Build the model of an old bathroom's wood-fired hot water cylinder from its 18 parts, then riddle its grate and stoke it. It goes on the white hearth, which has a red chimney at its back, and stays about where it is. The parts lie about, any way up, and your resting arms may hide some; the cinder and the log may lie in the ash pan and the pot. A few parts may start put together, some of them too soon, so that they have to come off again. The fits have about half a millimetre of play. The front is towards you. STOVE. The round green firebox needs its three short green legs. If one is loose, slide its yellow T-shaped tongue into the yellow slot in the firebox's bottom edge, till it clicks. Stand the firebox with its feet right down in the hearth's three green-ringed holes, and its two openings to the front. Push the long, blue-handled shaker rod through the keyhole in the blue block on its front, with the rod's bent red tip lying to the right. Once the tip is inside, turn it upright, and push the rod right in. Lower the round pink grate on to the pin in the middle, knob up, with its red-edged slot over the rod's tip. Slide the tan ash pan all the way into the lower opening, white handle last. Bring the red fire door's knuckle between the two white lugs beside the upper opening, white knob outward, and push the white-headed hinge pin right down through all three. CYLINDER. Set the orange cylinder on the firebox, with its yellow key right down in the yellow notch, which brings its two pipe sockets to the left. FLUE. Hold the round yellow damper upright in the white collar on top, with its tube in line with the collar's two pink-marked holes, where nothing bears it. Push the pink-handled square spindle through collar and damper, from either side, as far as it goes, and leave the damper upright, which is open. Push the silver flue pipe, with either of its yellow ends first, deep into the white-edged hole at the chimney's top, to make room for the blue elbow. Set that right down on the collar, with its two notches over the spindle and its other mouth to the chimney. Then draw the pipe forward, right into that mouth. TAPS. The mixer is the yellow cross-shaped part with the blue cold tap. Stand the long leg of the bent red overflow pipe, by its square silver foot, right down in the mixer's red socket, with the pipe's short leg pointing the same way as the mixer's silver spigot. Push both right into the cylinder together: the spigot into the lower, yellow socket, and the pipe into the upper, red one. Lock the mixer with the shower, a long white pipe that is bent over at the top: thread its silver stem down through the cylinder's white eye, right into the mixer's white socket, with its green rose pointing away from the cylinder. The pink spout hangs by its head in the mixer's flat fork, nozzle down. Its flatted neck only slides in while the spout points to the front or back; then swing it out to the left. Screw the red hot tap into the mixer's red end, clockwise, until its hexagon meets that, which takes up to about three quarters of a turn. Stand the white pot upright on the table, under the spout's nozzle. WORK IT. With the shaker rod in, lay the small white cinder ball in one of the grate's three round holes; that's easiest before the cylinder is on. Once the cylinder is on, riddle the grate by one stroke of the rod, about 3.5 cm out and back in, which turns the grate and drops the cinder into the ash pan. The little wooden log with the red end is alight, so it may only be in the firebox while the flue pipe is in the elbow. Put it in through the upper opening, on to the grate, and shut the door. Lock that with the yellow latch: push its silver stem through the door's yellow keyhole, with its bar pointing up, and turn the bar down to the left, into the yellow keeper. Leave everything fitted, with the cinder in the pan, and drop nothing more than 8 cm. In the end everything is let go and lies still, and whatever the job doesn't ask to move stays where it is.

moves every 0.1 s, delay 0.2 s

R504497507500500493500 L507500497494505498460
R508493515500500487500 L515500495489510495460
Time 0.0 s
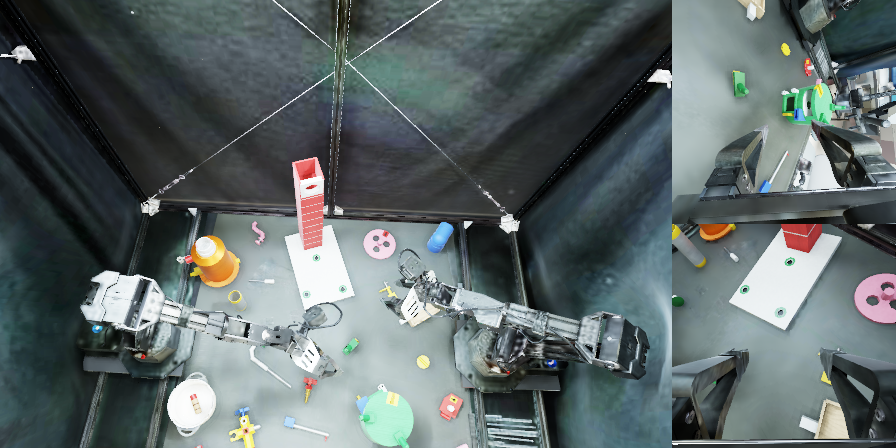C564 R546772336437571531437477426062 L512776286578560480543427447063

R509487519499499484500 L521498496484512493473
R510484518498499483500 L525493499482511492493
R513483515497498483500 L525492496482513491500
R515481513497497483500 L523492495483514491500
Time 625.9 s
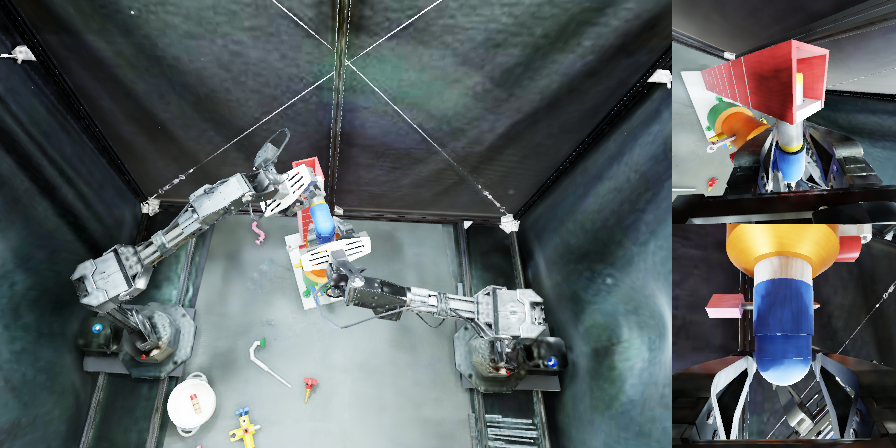C564 R499713359473545585595501530045 L499713374563570535567429523036

L502498491500502500500
L501498490
L501497489499503500500
L502497488500503499500
L501496488500503499500
L501496489
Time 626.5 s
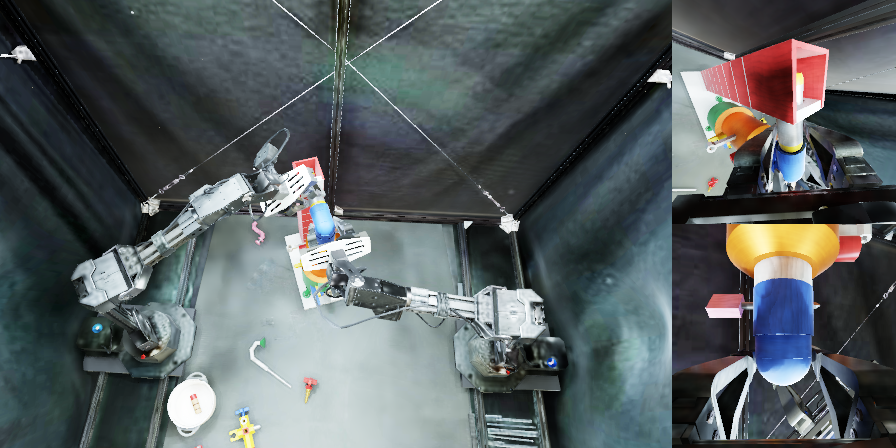C564 R499713359473545585595501530045 L499713374563570535567429522036

L501496489500503499500
L501496488500503499500
L502496487500503499500
L501495487500503499500
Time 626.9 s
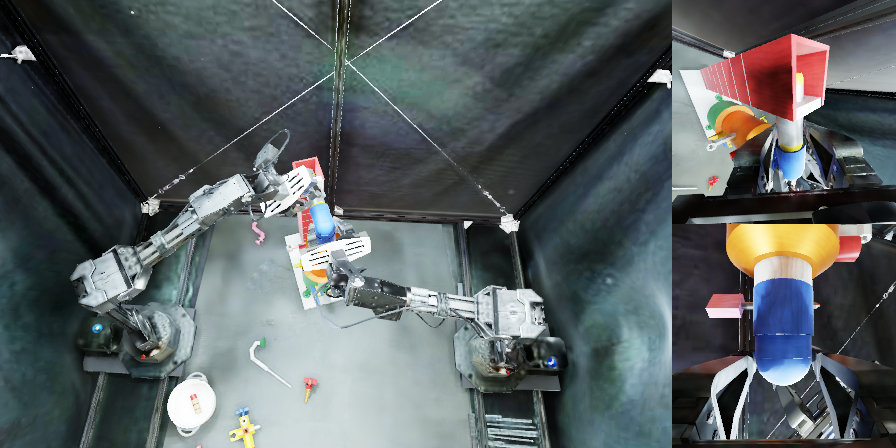C564 R499713359473545585595501530045 L499713373563570534567429522036

L501495490
L502495490
L501495492
L500495493
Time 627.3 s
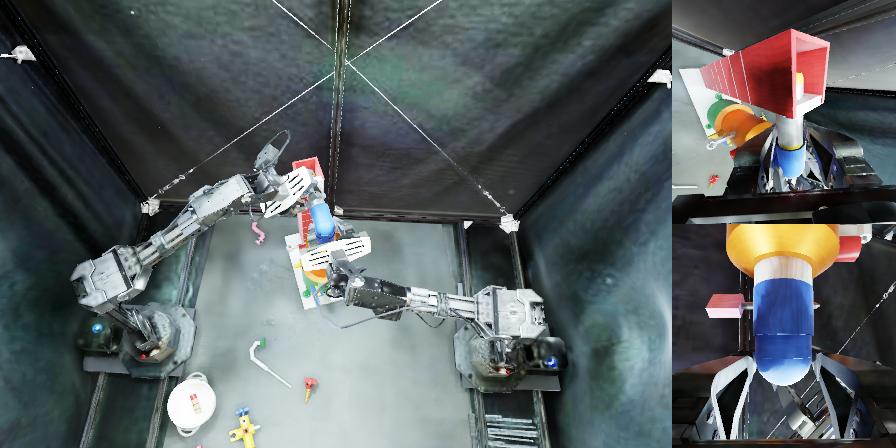C564 R499713359473545585595501530045 L499713372563570533567429522036

L500495494
L500495494
L501496493
L500495493
L500495494
L500495494
L500495494
L500495494
L500495494
L500495494
L500495494
L500495493
L500496494
L500496495
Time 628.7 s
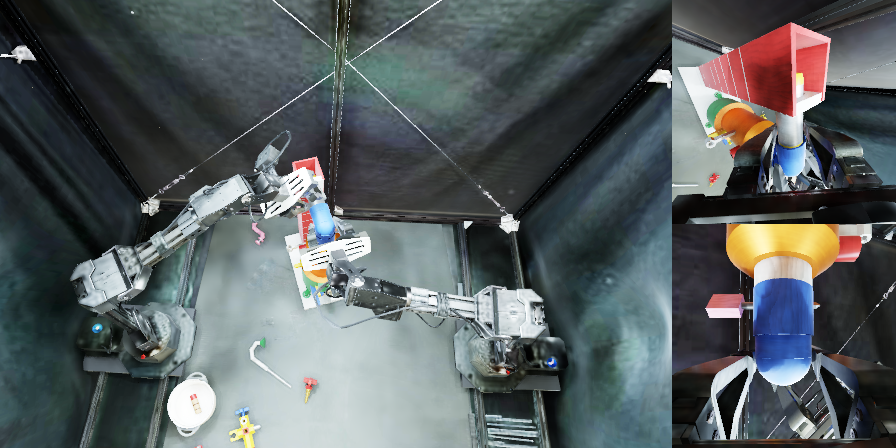C564 R499713359473545585595501530045 L499713372564570532567429522036

L499495496
L500496496
L499496497
L499496498
L499496498
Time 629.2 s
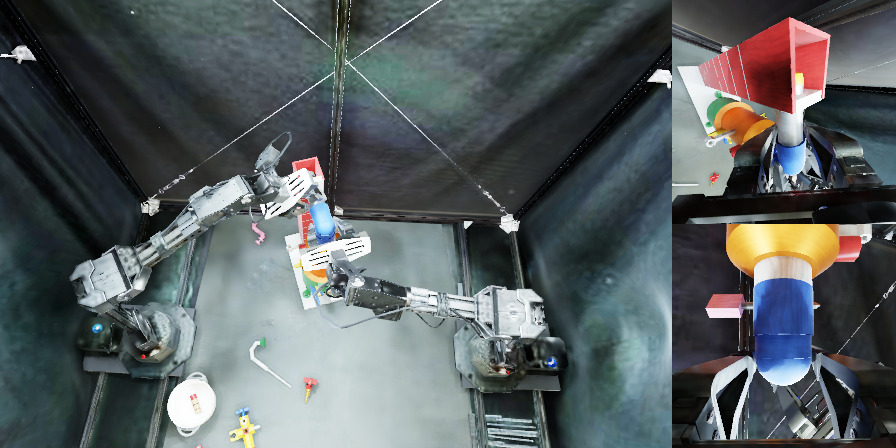C564 R499713359473545585595501530045 L499713371564570532567429521036

L499496498
L500496497
L499496498
L500496497
L499496498
L499496498
L499496498
L499496498
L500498497
L500499496
L500498496
L500498495
L500496494
L501497493
L500496494
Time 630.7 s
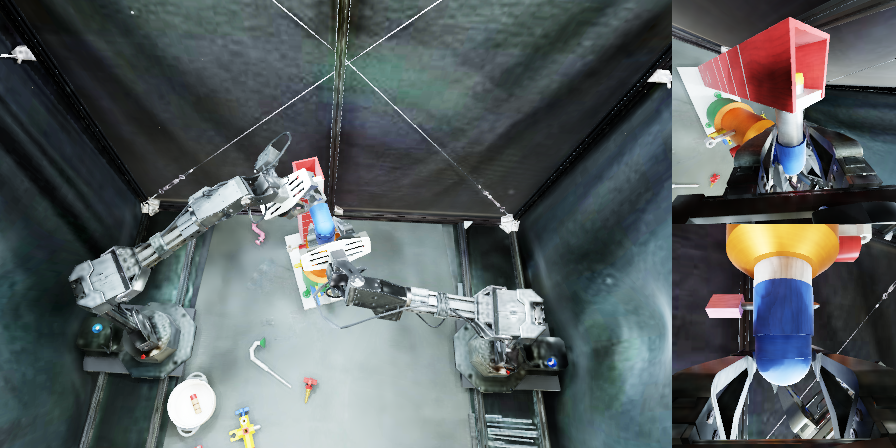C564 R499713359473545585595501530045 L499713371564569533567429520036

L501497495
L501496495
L501497495
L501496494
L501497495
L500496495
L501496494
L501496494
L501496494
L501496494
L501496494
L501496495
L501496495
L501496496
L501497497
L501497497
L501498497
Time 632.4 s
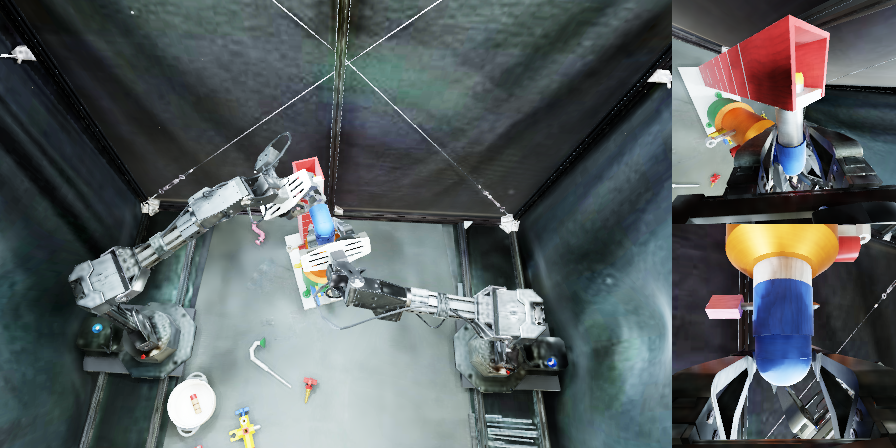C564 R499714358472545585595501531045 L499713370564570533567429520036

R501499502 L501497498
R501499502 L501498498
L501497498
L501497499
R501499502 L501497498
L501497499
R501499502 L501497499
L501498498
L501497498
L501498498
L501497498
R501499502 L501498498
R501499501500501500518 L501497498
R500500501500500500518 L501498498
R499498500500500500510 L501498501
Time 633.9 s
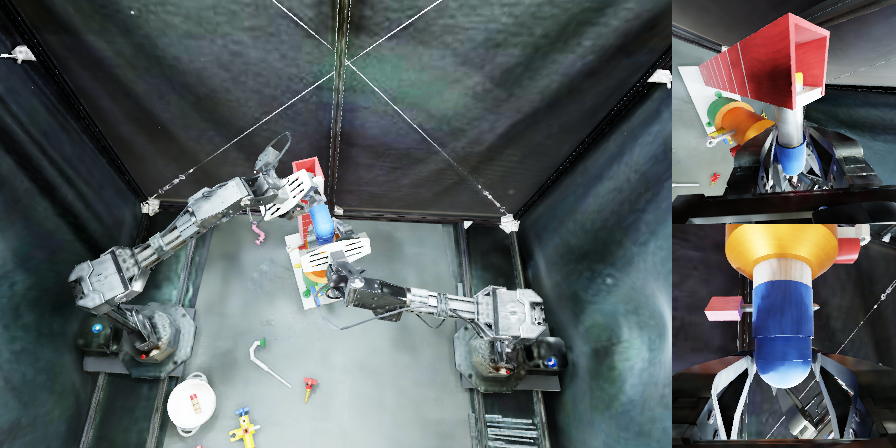C564 R499714358473546585595501530048 L499713370564570532567429520036

R498496496
R498496496
R497494495
R497494496
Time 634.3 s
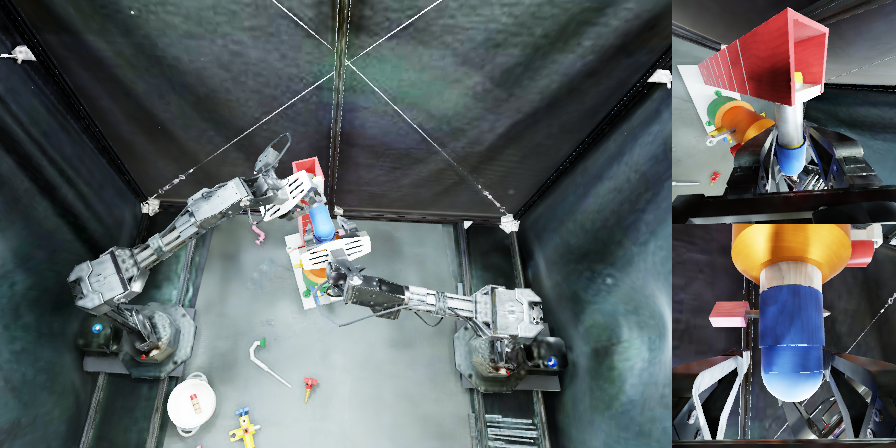C564 R500715360475547585596499529061 L499713369564570532567429520036

R497493495
R501484484501498503500
R504478475501498503500
R504476474501498503500
R503475473501497504500 L500500503
R504476476501497504500 L500499503
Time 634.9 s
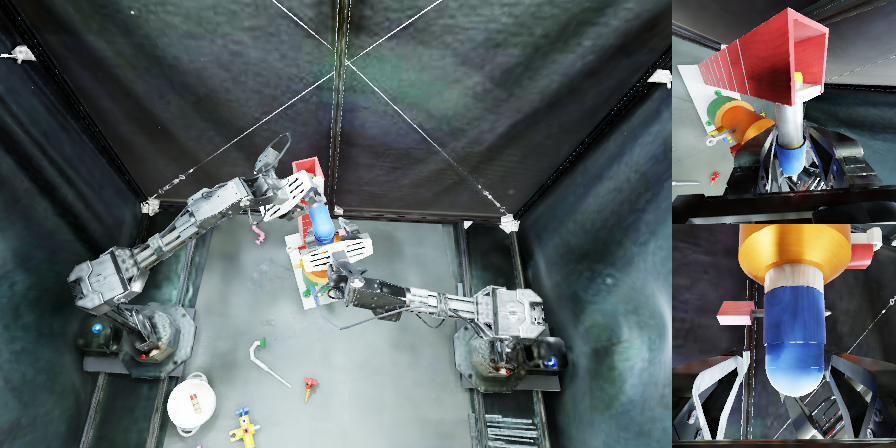C564 R501714357476547585596499528061 L499713369564570532567429520036

R504477477501498503500 L500499504
R503480479501498503500 L499498504
R502481481501498503500 L499499505
R502482484501497503500 L499498506
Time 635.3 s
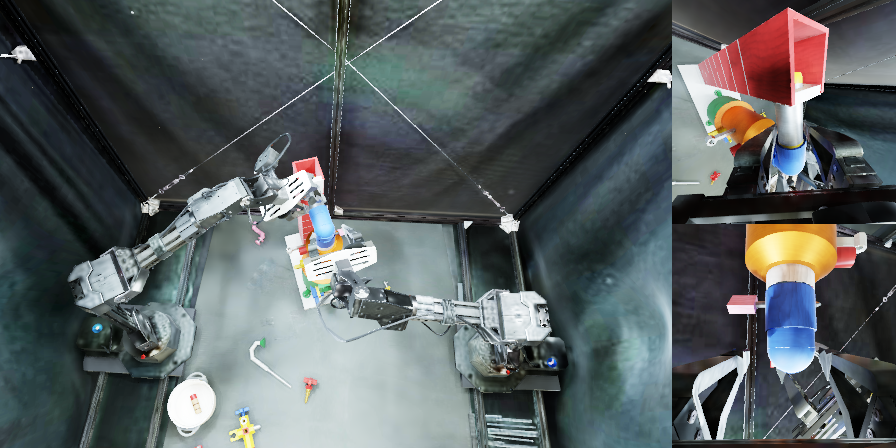C564 R503711352476547585596499528061 L499713369564570532567429521036

R502483485501498503500 L499498506
R501487489501498503500 L498498507
R499492491 L499497507502499499500
R498492492501498502500 L499498507
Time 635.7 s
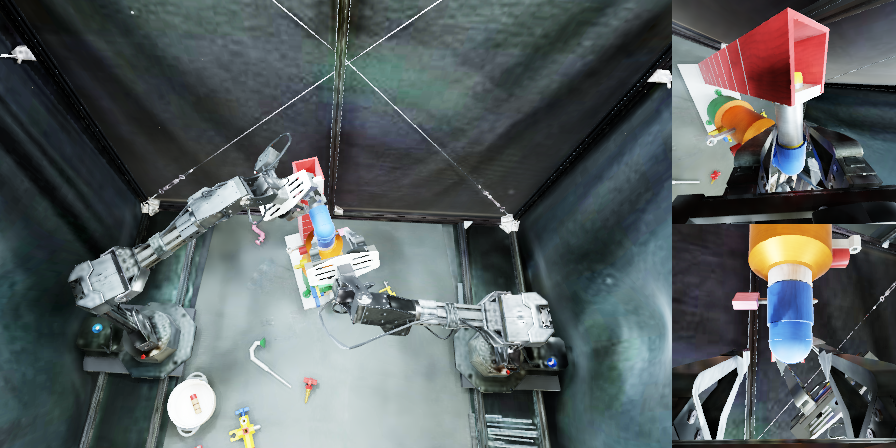C564 R504709349476547585596499528061 L499713369564570531567429521036

R499492492 L499500506
R499492493 L499500506
R498492492501498502500 L499500506
R498492493501498502500 L498500506
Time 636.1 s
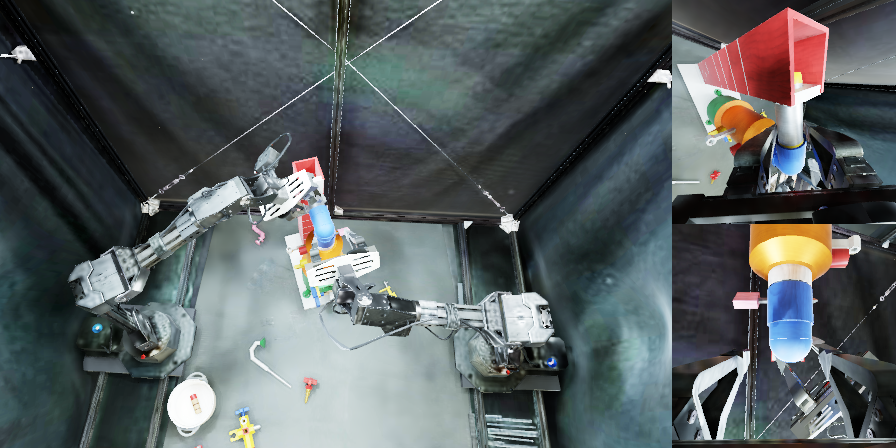C564 R504709349476547585596499528061 L499712369564570531567429521036

R498493493501498502500 L498500505
R498493493501498502500 L498500506
R498493493501498502500 L498500506
R498492492501498503500 L498500506
R498493492501498502500 L498500506
R498492492500498502500 L498500506
R498493492500498502500 L498500506
R498493492501498502500 L498500505
R498492492501498502500 L498500506
R498492493501498502500 L497499506
R498492492500498502500 L498501505
R498493492500498502500 L497501506
R498492492501498503500 L498501506
R498492493501498503500 L497501506
R497492492501497502500 L497500506
R498493492 L497501506
R498493492 L498501506
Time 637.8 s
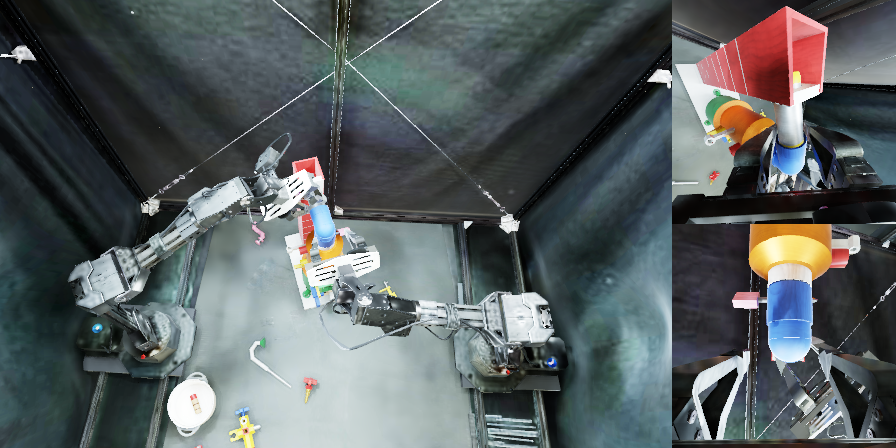C564 R504709349476547585596499528061 L500712369565569532567428521036

R499492493 L498501506
R498492492500498502500 L498502505500499501500
R498492492501498502500 L498504504
R498493492 L497504505
R498493492501498502500 L497506506
R498493492500498502500 L496505507501499501500
R498493492500498502500 L495504507
R498493493501498502500 L496504506
R498491492501498502500 L498504506
R498493493501498502500 L498505506
R498492493501498502500 L498505505
R498492493501498502500 L497504506
R498492493501498502500 L497505506
R497493492500498502500 L498504506
R498492493501498503500 L498504506
R499493493500498502500 L497505506
R499493493 L497504506
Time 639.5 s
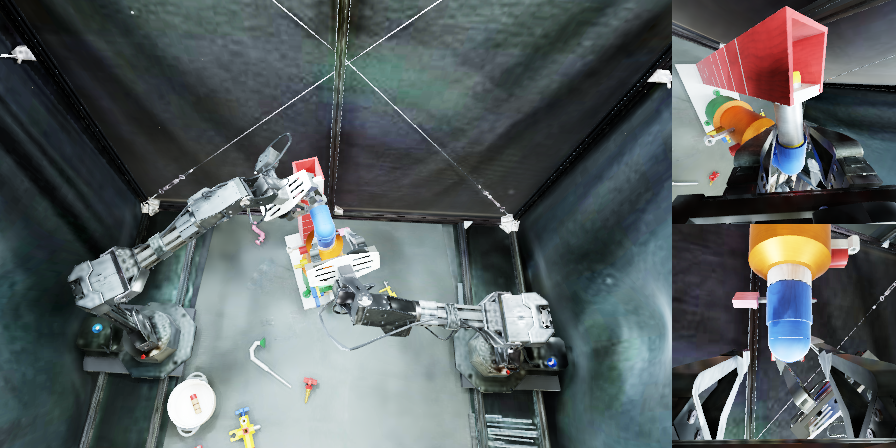C564 R504709348476547585596499528061 L500712369565569532567428521036

R499493494 L497504506
R499494494 L498504505
R499494494 L498504505
R499493494 L498504506
R499493494 L497504506
R499493494 L497504506
R499493494 L497505506
R499495495 L498505506
R500495497 L497504506
R500497498 L498505506
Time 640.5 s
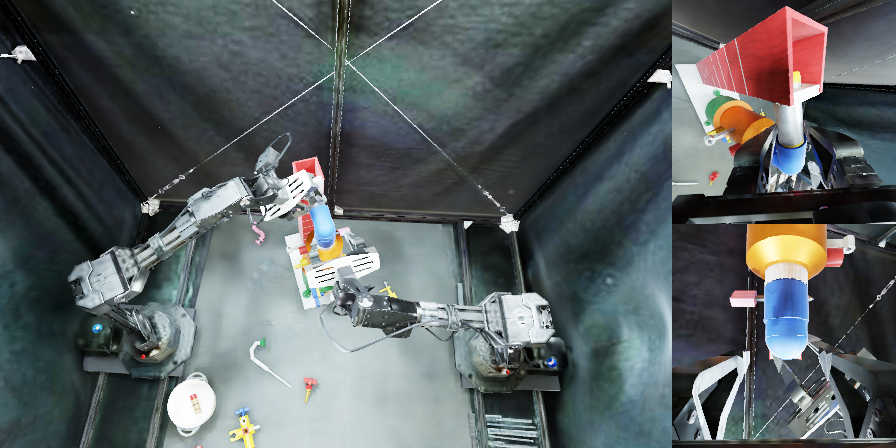C564 R503708347474547585596499529061 L500712369565569532567428520036

R500498499 L498504506
L498504506
L498503505
L498504506
L498504504
L498504502499500501500
L499504502
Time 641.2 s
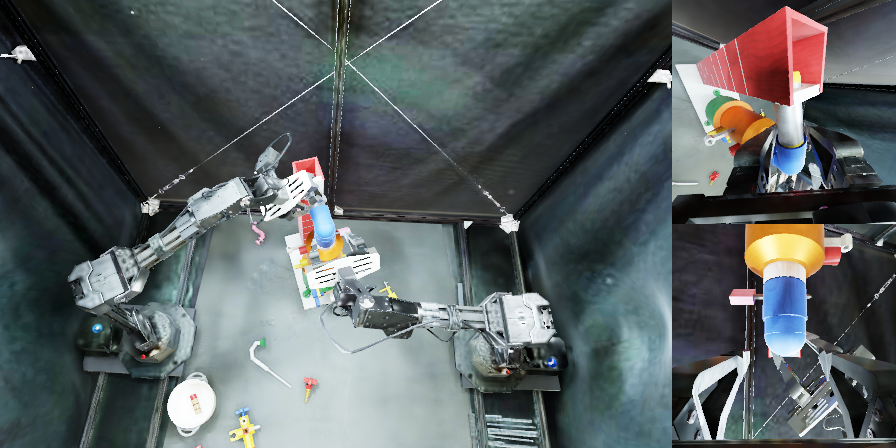C564 R503707347474547585596500530061 L500712369565569532567428520036

L497505504
L497504504500499500500
L497505504
L496505504
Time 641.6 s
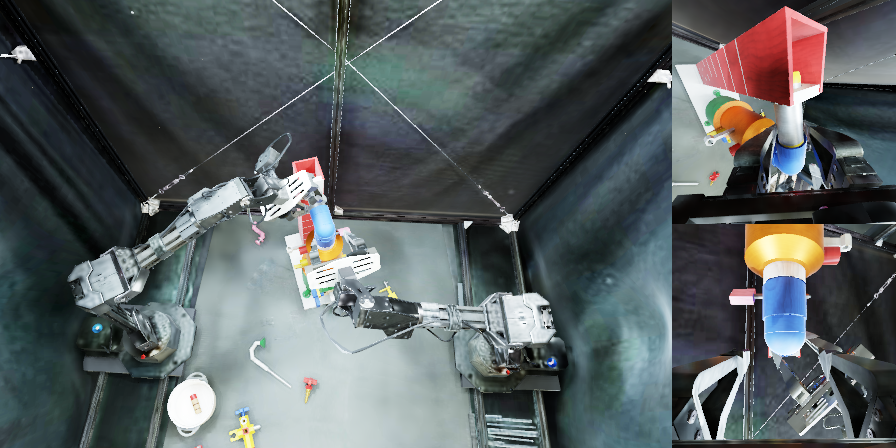C564 R503707347474547584595500530061 L500712369565569532567428520036

L496506505500499501500
L496506505
L496507505
L496507505
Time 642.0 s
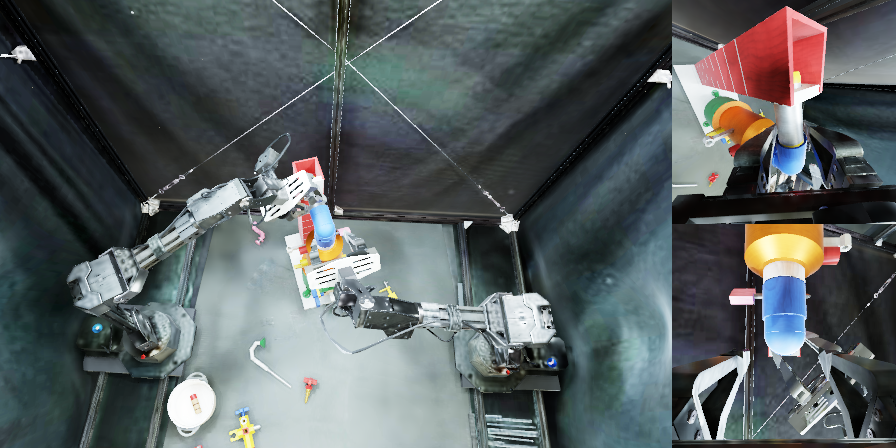C564 R503707347474547584595500530061 L500712370566568532566427520036

L497506504
L497507505
L498507504
L498507504
L498506504
L498507505
L498507505
L498507505
L498506504
L498507504
L498507505
L498507505
L497506505
L497506505
L498507504
L498506504
L498507504
L498506504
L498506505
L498507504
L499503504
L499501505500500501500
L499501506
L499502506
L499502506
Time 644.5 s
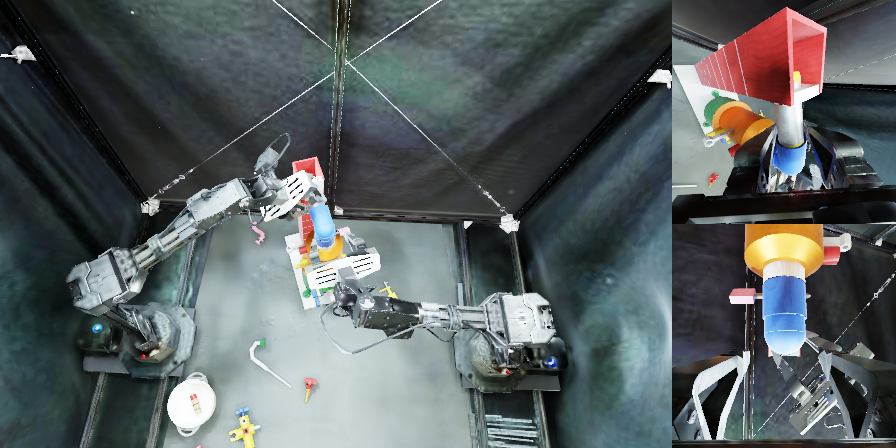C564 R503707347473547584595500530061 L500712370566568532566427520036

L498502507
L498503508
L498502509
L497503510
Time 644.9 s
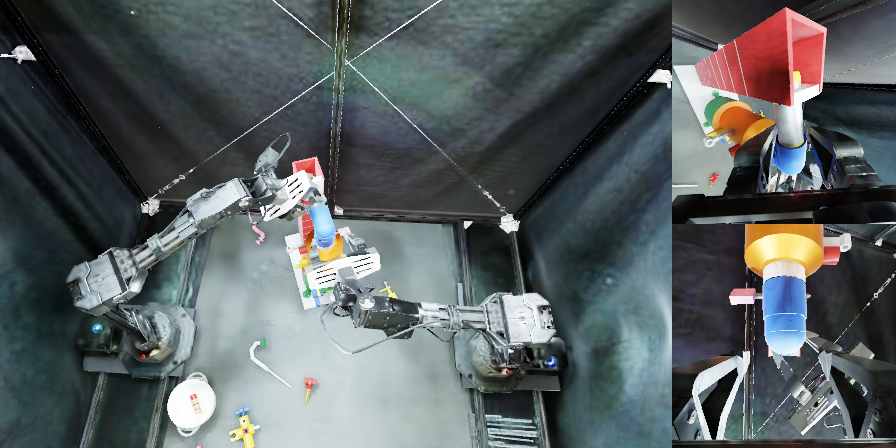C564 R503707347473547584595500530061 L500712370566568532566427519036

L497503510500499501500
L497503510
L497504512
L497503511
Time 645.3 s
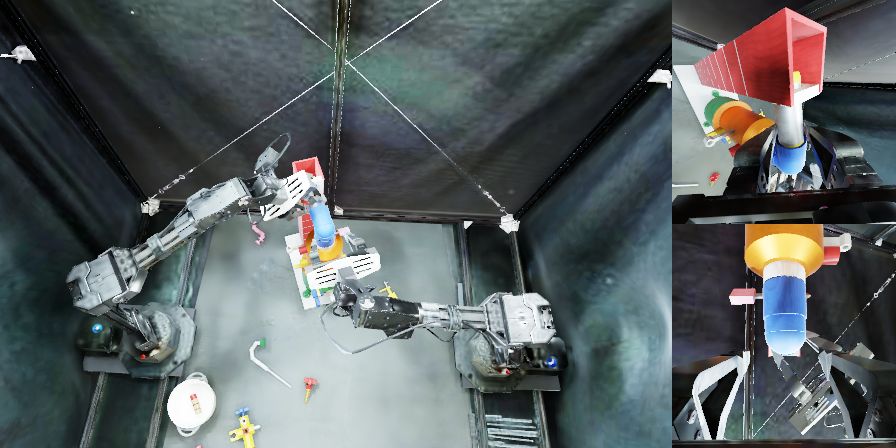C564 R503707347473547584595500530061 L499712369566568531566427519036

L497503510
L497503510
L497503510
L497505509
L497503510
L497503509
L497503509
L497503509
L497503509
L497503509
L497503509
L496503510
L496503509
L497503509
L498502506500498501490
L500501504
L500501504
L499501505
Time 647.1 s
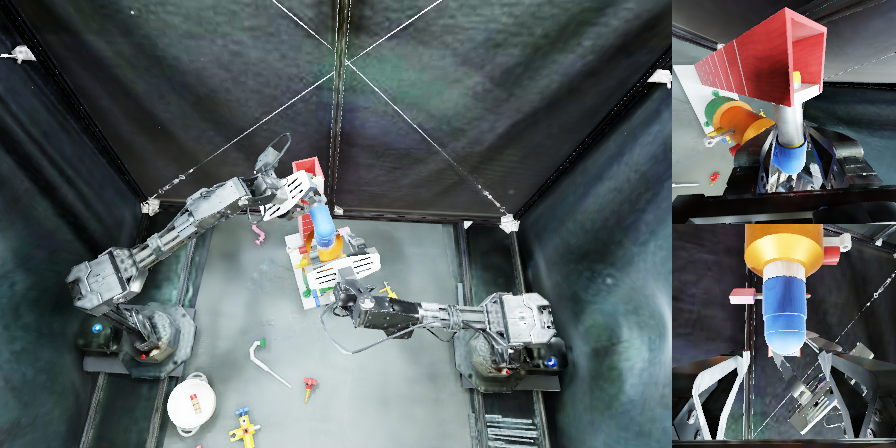C564 R503707347473547584595500530061 L499712370566568531566427519036

L499500505
L499501503500499501521
L498501503500499501521
L498503503499499501514
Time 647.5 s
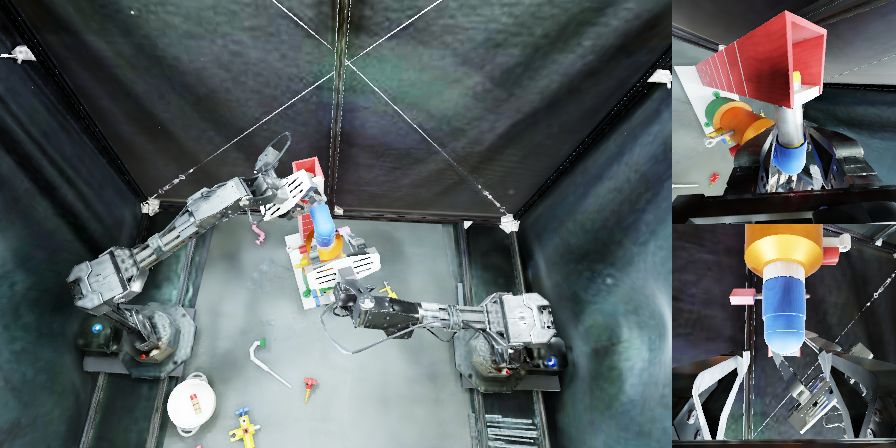C564 R503707347473547584595500530061 L499712370565568532566428519039

L498505502
L498505501
L498505501
L498506502
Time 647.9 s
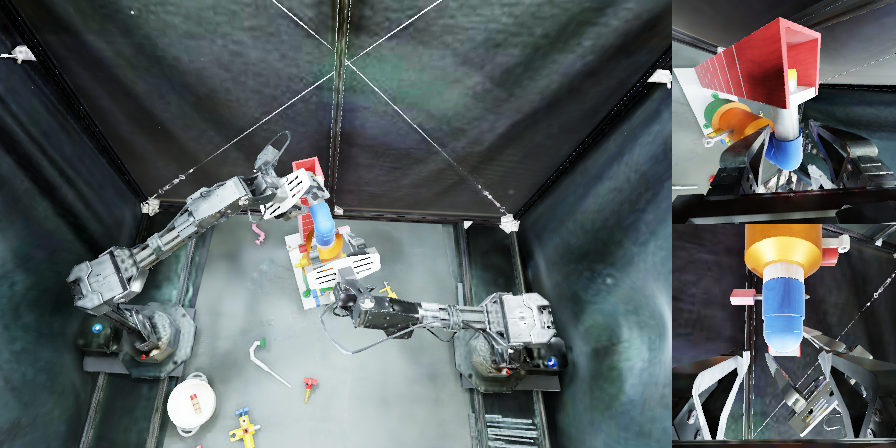C564 R503707347473547584595500530061 L499711370566568533566427519056

L498506502
L498505502
L499506501
L499505500
L500505501
L500504500
L500504500
L500504500
L500504500
L500504500
L500504500
L500504500
L500504501
L501505501
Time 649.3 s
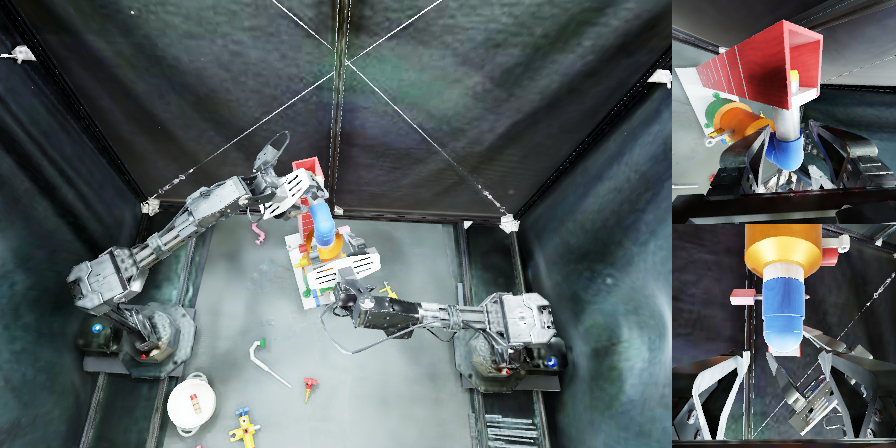C564 R503707347473547584595500530061 L499712371565568533566428519056

L500504501
L500503501
L500504501
L500503501
L500503501
L500503501
L500503501
L500503501
L500503501
L500502500
hold
L500502500
hold
hold
hold
L500502500
hold
L500502500
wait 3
L492490497
L484480493500500499500
L476469487
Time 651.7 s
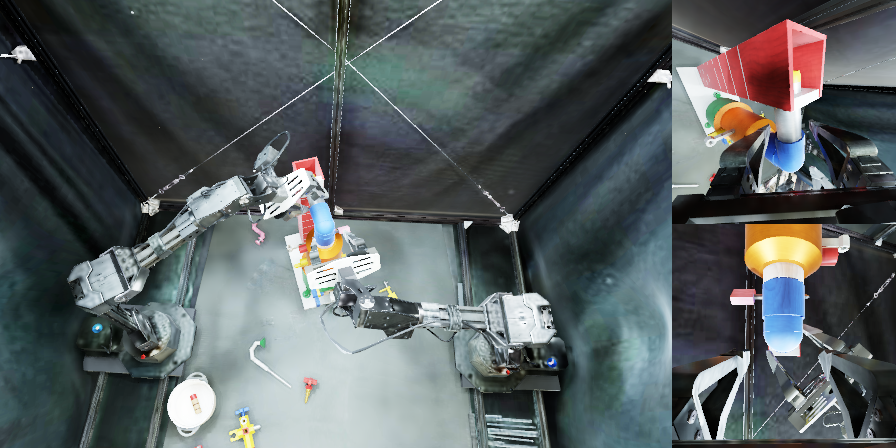C564 R503707347473546584595500530061 L499713371564569532567428520056

L471460483502501498500
L476481477503507503476
L483504474503512507476
L492511479502510506487
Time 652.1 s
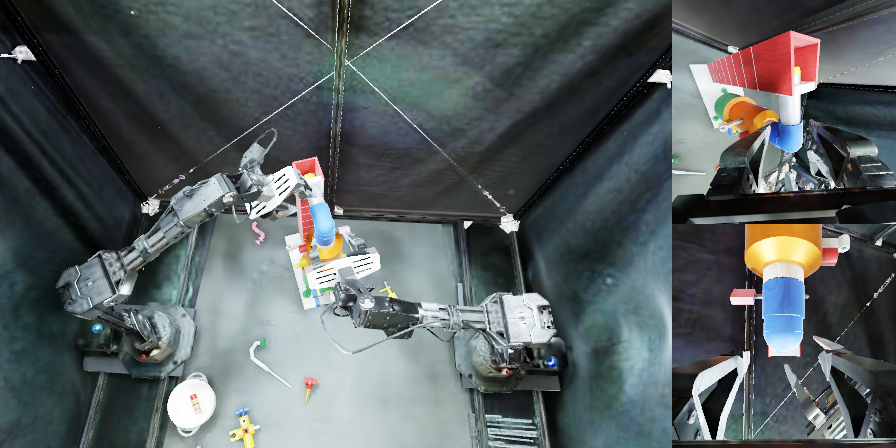C564 R503707347473546584595500530061 L491706367564570531568429520051

L494518477502512508500
L492524472503516510500
L494518476502513507500
L494520475502515507500
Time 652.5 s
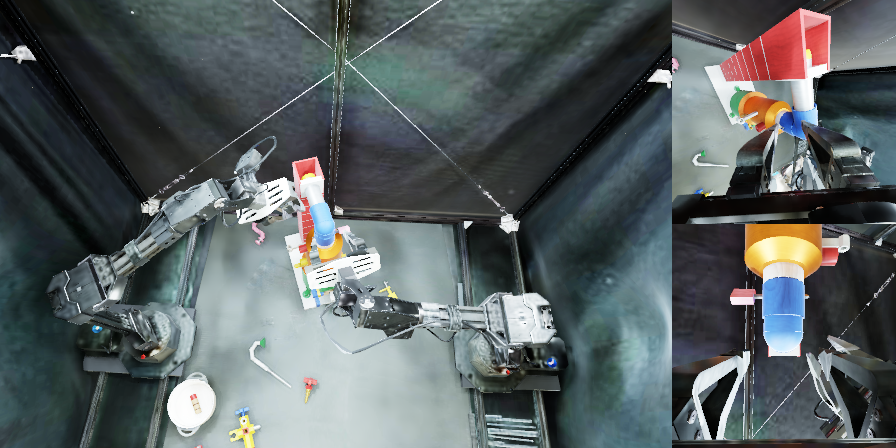C564 R503707347473546584595500530061 L487710361561575526576435509033

L491524473503518509500
L493519478501513507500
L493519477501514507500
L491522474502518508500
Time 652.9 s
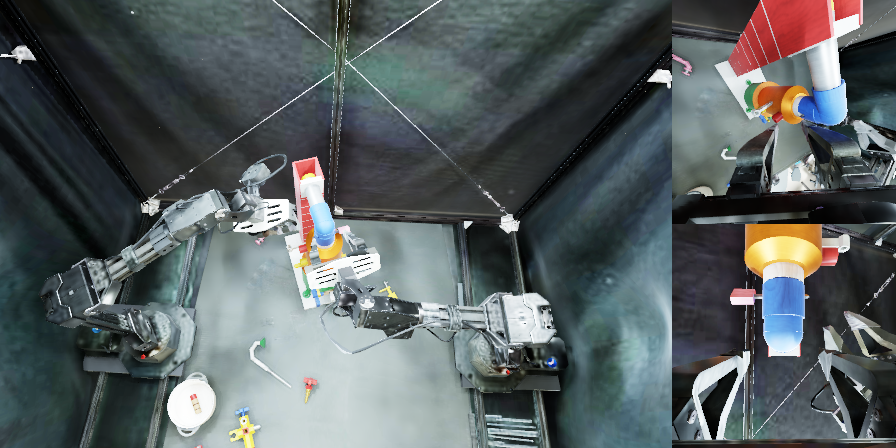C564 R503707347473546584595500530061 L484718354557580519582443494033

L488526469503521509500
L488527468503522509500
L487525468502522508500
L488525470502522508500
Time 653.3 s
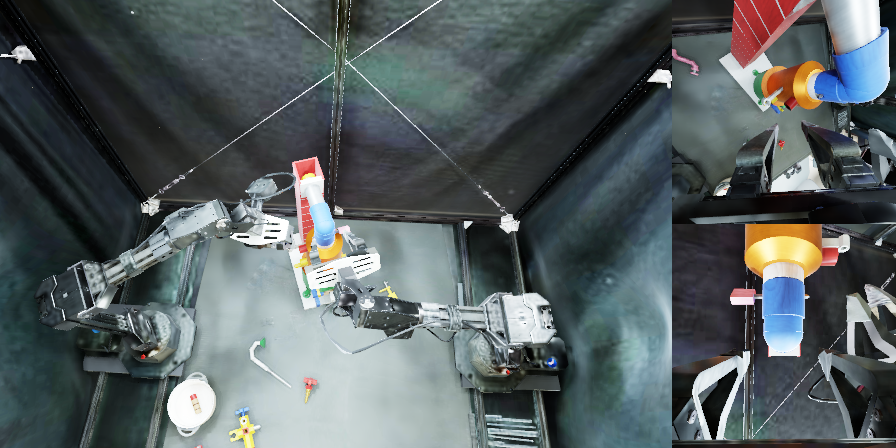C564 R503707347473546584595500530061 L481727347551585511584453475033

L487523470502523507500
L487523471501523506500
L487522472501523506500
L488521473501523506500
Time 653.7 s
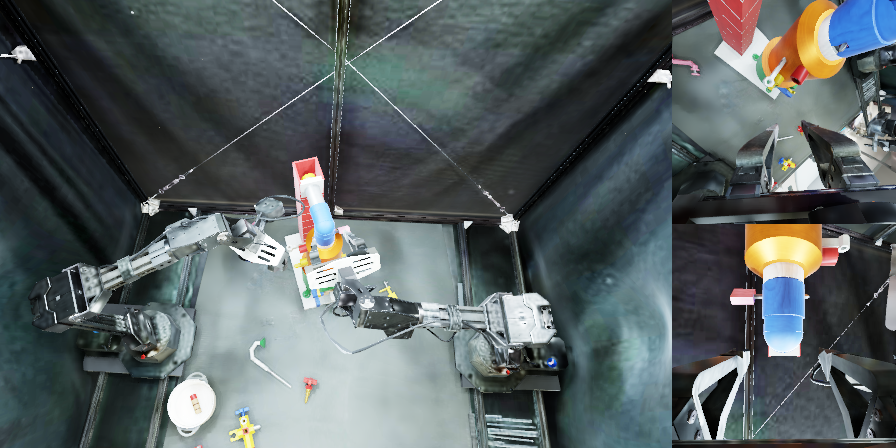C564 R503707347473546584595500530061 L476736338544590501578462451033

L488520472501523505500
L488519473501523504500
L488517474500524503500
L489517475500524504500
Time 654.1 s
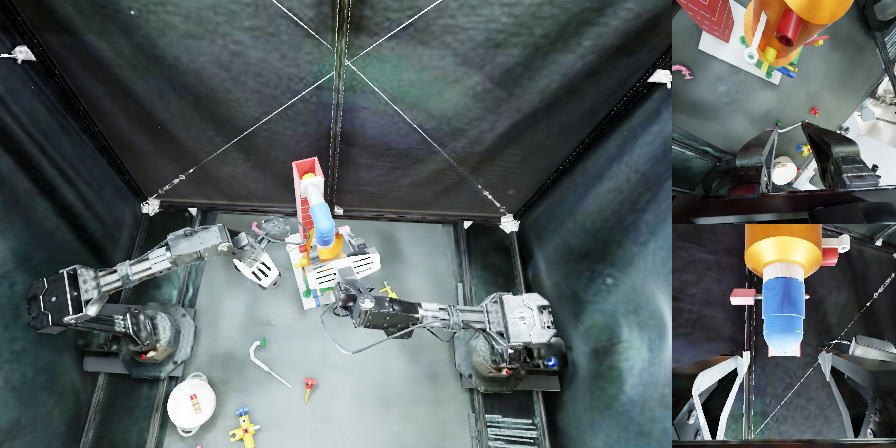C564 R503707347473546584595500530061 L472743330537593492565469430033

L490516475499523503500
L490516475499523503500
L491516475499524502500
L491517475499524503500
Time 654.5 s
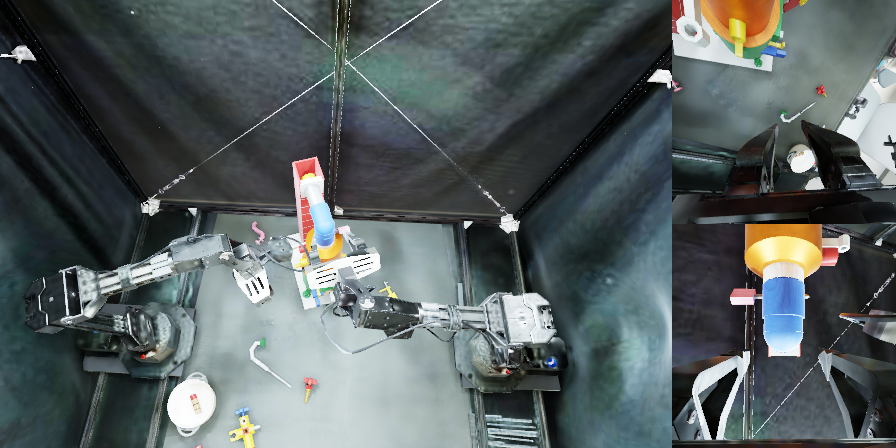C564 R503707347473546584595500530061 L468749323529594484544472414033

L492515475498524502500
L492514477498523502500
L492514477497523502500
L493514477497524501500
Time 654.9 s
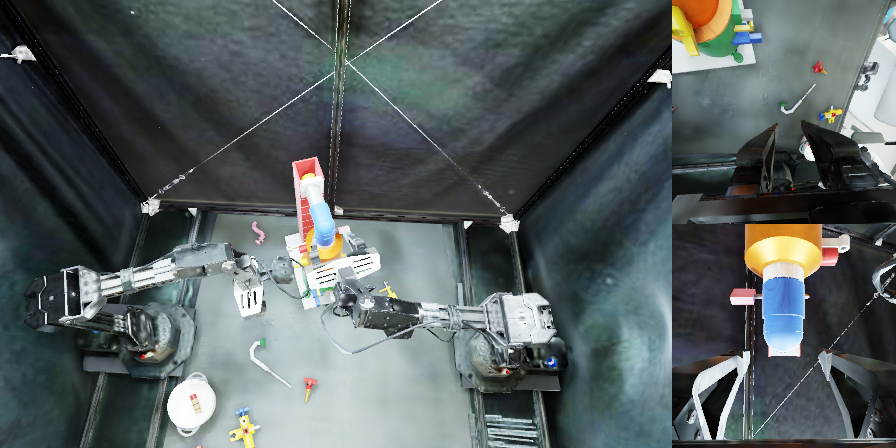C564 R503707347473546584595500530061 L465754316522595477518473405033

L494514477497524501500
L494513477497524501500
L494513477496523501500
L494513477496524500500
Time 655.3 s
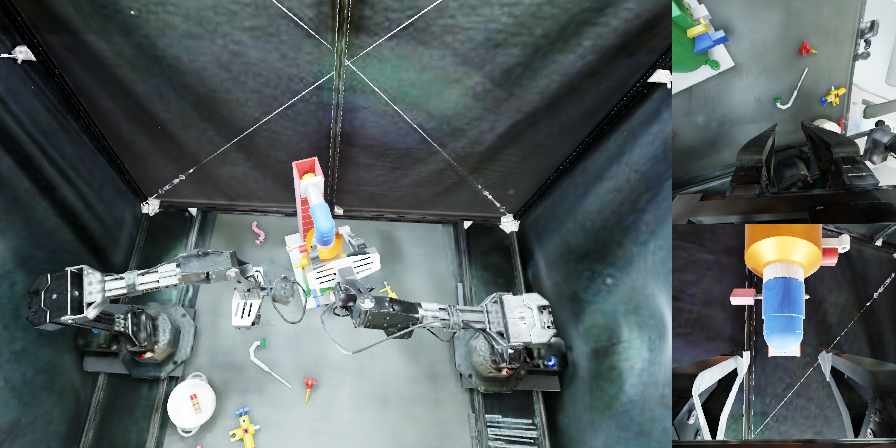C564 R503707347473546584595500530061 L463757310516595472494472404033

L495512477495523500500
L495511477495523500500
L495512477495523500500
L496511477494523499500
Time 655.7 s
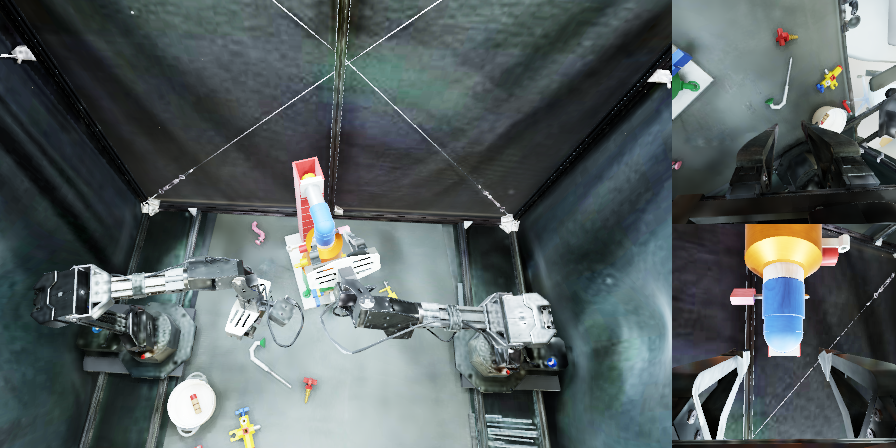C564 R503707347473546584595500530061 L461761304507594465464470412033

L496511477494523499500
L496511476494523499500
L495511475493523499500
L496510476493523499500
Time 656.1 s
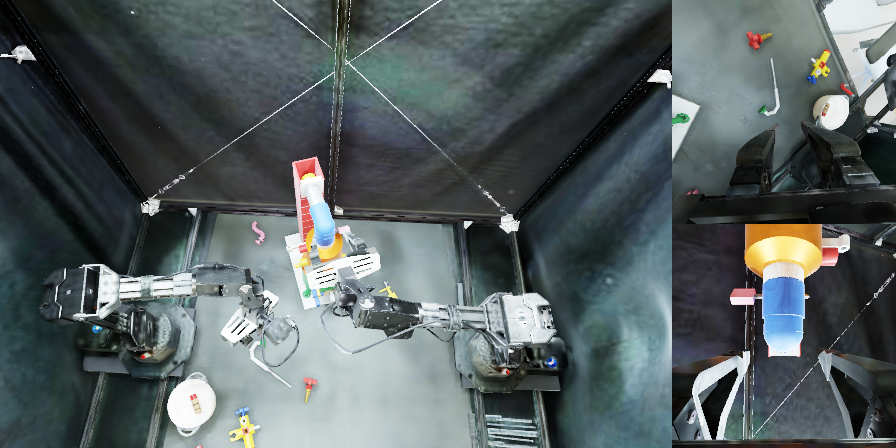C564 R503707347473546584595500530061 L460764298499592461440468427033

L498509476493523499500
L499507476493523498500
L500506475492523497500
L500506475492522497500
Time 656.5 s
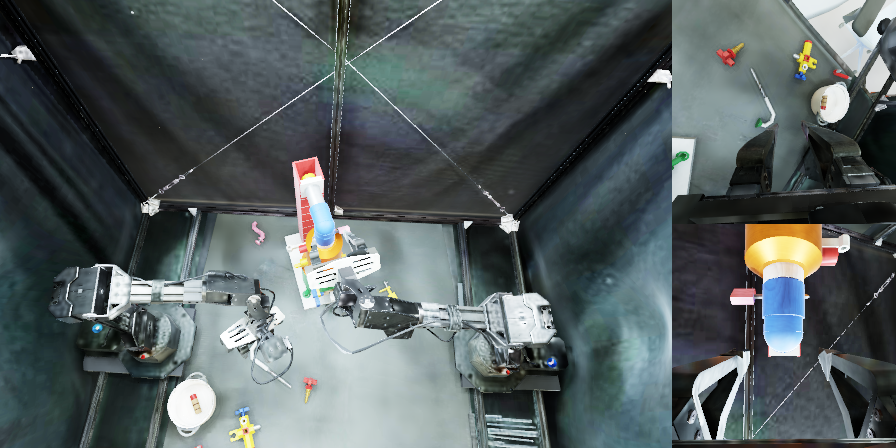C564 R503707347473546584595500530061 L459768291489589457422465448033

L499507475492522497500
L499507474491522497500
L498507474491522498500
L497508473491522498500
